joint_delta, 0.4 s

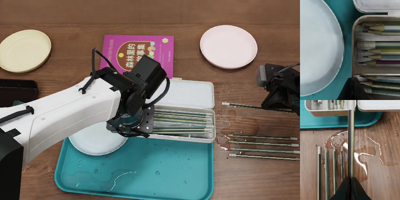R joints -15 112 88 -74 -30 -102, 348 -258 135, 2 51 -86, 100 -9 -2, 4. L joints -35 103 70 -47 -8 -31, 312 61 91, 23 1 -97, -6 -100 -3, 2. Camera 1 -14 729, 52 5 -85, 4 -100 -4

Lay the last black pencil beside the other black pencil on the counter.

R465555454580528440497 L500500500500500500498
